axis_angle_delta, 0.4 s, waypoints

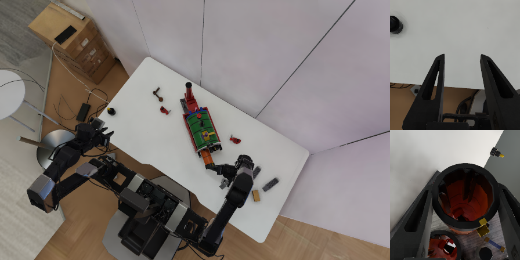R 320 -161 82, -26 85 -47, -42 34 84, 54. L 182 342 268, 67 5 -74, 6 -100 -1, 34. Camera 165 -159 1323, 22 14 -97, 53 -85 0

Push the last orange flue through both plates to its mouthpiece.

right position: 0.1 0.2 0.0; rotation: -0.64 -0.77 -0.03 4.5; gripper: 1.3
left position: 0.0 0.0 0.0; rotation: 0.18 0.77 0.61 0.1; gripper: 3.6
